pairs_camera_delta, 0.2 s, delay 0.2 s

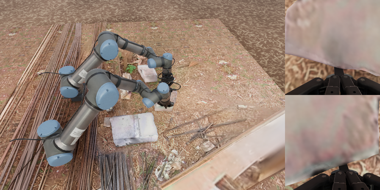R 189 96 1370, 18 46 87, 96 12 -27, 0. L 203 -47 1494, 3 83 56, -99 8 -6, 0. Camera 1145, 0 -67 -74

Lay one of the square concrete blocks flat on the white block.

R: position x=+0 y=-22 z=-14 rotation rx=+1.0 ry=+0.1 rz=-0.8 | L: position x=+1 y=-10 z=-19 rotation rx=-0.5 ry=+0.1 rz=+0.2 grip=-1
